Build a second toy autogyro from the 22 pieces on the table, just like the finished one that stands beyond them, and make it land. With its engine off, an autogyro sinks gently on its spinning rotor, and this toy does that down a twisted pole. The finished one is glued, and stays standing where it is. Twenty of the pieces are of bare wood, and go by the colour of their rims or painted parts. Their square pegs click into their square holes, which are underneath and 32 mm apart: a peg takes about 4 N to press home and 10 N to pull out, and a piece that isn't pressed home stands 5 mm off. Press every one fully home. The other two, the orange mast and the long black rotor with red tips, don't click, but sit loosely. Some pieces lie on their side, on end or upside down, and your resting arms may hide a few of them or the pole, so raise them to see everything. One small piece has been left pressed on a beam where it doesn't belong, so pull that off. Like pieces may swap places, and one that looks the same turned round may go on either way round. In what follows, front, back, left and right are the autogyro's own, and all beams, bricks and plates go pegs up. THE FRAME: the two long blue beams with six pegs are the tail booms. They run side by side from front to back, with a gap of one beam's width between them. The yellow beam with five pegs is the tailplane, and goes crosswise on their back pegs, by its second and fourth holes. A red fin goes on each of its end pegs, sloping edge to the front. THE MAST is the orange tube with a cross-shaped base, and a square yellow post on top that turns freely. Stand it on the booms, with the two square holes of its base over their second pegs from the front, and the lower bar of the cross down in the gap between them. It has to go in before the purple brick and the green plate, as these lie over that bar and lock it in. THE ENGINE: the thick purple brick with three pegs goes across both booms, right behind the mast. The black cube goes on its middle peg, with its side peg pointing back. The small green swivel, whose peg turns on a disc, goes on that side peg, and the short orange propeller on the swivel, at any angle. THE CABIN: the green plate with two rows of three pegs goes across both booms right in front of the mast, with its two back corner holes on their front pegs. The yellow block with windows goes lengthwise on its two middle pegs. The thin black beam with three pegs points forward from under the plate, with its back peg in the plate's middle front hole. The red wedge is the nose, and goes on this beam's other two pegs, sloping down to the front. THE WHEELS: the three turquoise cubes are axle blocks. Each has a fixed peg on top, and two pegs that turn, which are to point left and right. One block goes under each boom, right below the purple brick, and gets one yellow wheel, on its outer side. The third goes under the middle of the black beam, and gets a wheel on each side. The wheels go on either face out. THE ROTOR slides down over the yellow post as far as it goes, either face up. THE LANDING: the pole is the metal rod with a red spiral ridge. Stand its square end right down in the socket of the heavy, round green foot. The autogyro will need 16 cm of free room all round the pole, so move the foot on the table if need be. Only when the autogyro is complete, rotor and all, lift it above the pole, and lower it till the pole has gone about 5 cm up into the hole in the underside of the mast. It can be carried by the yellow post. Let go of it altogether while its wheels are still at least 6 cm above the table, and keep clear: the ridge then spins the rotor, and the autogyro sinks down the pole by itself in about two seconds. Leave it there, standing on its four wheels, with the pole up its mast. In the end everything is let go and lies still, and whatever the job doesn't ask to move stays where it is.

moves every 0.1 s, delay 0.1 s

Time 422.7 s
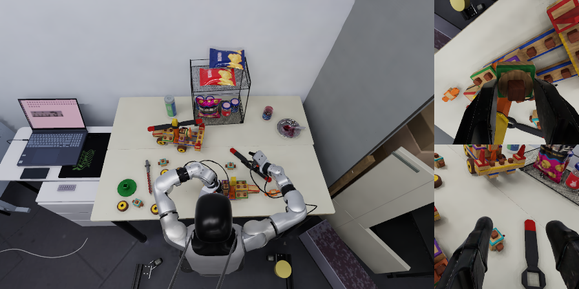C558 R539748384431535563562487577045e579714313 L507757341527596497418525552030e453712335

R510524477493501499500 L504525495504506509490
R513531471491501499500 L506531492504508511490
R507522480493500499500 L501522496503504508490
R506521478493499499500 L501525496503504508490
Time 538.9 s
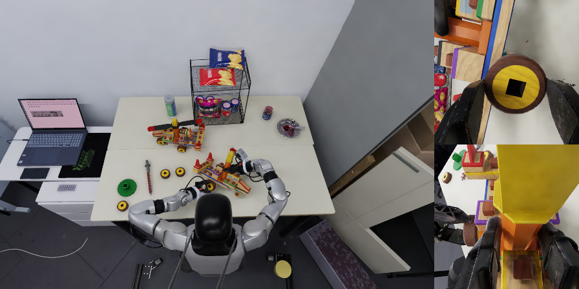C558 R515759375416552514547559565028e564722328 L497768356567550554497575433051e427729311

hold
hold
L501502502
L501504504501499500490
L502505505
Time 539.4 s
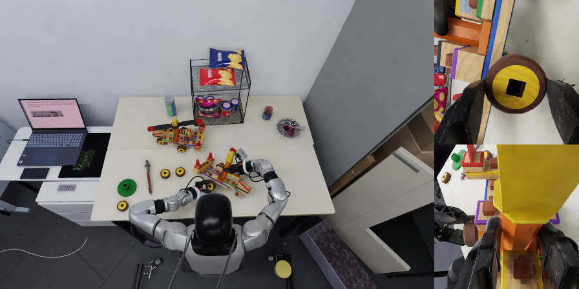C558 R515760375416552514548559565028e564722328 L498768357567550554498575433051e427730312

L501505506
R498499498 L501506506501499499490
R498499498 L500505504
R498499498 L499503503
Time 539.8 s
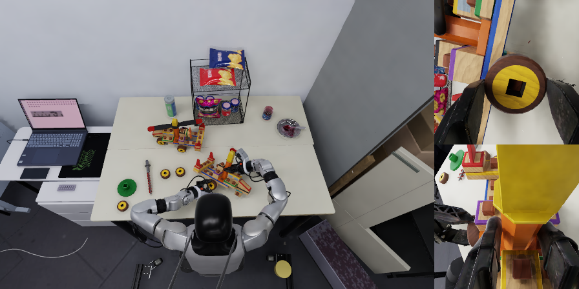C558 R516760375417553515549558565028e564722328 L499769358568549555499575434051e428731313

R497499498 L498502501
R497499498 L498502501
R498499498 L498502501
R498499498 L498502501
R498499498 L498502501
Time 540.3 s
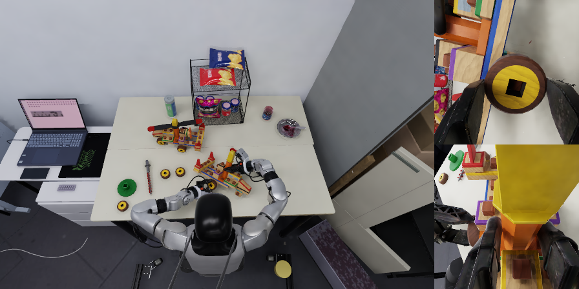C558 R516760376416553516549558565028e564722328 L499769358568548555499576435051e428732313

R498499498 L498502501
R498499498 L499502501
R498499498
R498499498
R498499499
R498499499
R499499499
R498499499
R498499499
R498499499
R498499499 L500502501
R498499499 L500503501
R498499499 L500504502
R498499498 L500504502
R498500498 L500504501
R497500498 L499504500
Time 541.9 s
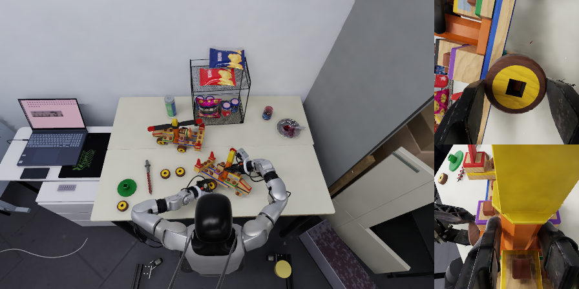C558 R516760376417553516549558565028e564722328 L499770359569548555499576435051e429732313

R497500498 L499503500
R497500498 L499504500
R497500498 L499503500
R497500498 L499503500
R497500498 L499503500
R498500498 L499503500
R498500498 L499503500
R497500498 L499503500
R497500498 L499503500
R497500498 L499503500
R497500498 L499503500
R498500498 L499500497
R498500498 L498496494498500502490
R497500498 L498495493
R498500499 L498494494
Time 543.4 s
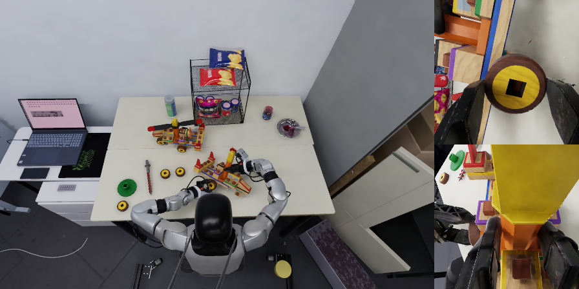C558 R516760375416552515548559565028e564722328 L499769358568549555498576435051e428732313

L500495497499500500515
R502500502 L501496499499501500515
R503500502 L501497500500501499512
R506503505501503497490 L503495500
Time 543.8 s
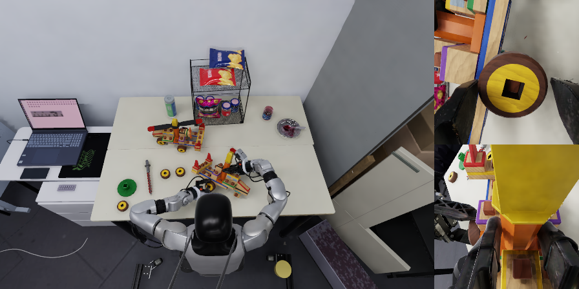C558 R514759374414550511544561566028e564722328 L497770357566552555497574433063e428731312

R505503505501503497490 L503494500
R506503505501503497490 L502495499
R505502504501503498490 L502496499
R504501503 L496492493
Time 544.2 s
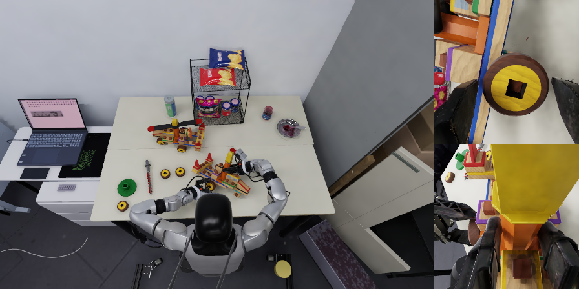C558 R514759374415551513546560565028e564722328 L498769357567551555498575434064e427730312

R503501502 L490487487
R502501500 L481480485496497499500
L477477486493494498500
L483483489493495498500
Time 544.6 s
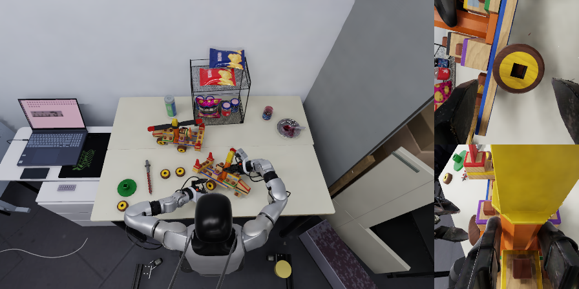C558 R515759375416552514547560565028e564722328 L492764355565551556499574433064e424724308

L484487497490493497500
L481489504487489496500
L475491511484485496500
L475494513484484495500
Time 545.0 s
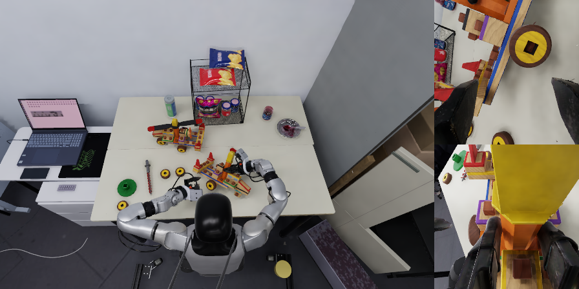C558 R515759375416552514547560565028e564722328 L485758355560556557509566426064e421717302

L474499517484483496500
L473502518484482497500
L474505520483482497500
L474507519483482497500
